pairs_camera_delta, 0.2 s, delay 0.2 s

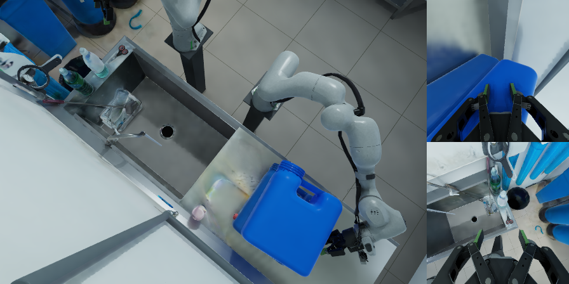R -504 -569 1197, -41 38 83, -50 -85 14, 87. L 481 474 1185, -77 49 42, -29 32 -90, 53. Camera 1501, 0 -18 -98

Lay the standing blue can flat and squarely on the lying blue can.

R: position x=+0 y=+0 z=+0 rotation rx=-0.1 ry=+0.1 rz=+0.0 grip=+1 | L: position x=-20 y=+1 z=+0 rotation rx=-0.1 ry=+0.3 rz=+1.9 grip=-1
